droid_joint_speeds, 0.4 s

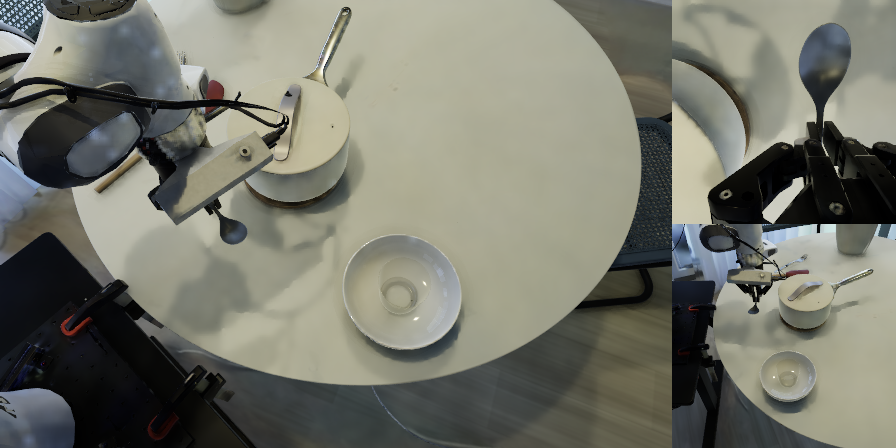R joints -12 -5 18 -158 3 155 -78, 396 35 105, 2 -1 -100, -98 18 -2, 7. Camera 273 -321 671, 35 30 -89, 65 -76 0

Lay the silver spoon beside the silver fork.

[0.10, 0.18, 0.12, 0.20, -0.15, -0.04, 0.60, 1.00]
